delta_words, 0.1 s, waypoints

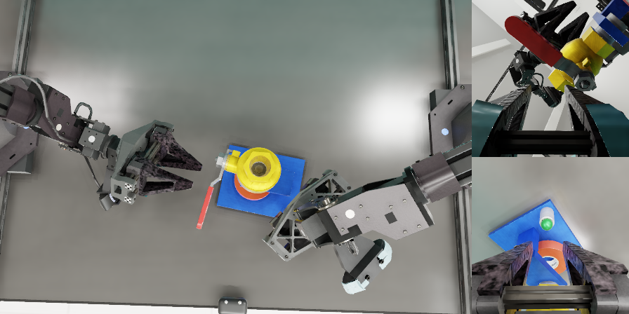R 109 724 36, -10 99 10, -69 0 -72, 34. L -64 658 89, 94 -2 -35, 29 60 74, 37. Camera 811, 1 98 18, 100 -1 0

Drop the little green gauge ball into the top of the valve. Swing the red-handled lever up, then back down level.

R near 1 cw 1 open 1 L left 11 down 2 near 13 tipnear 14 ccw 1 tipleft 6 open 7
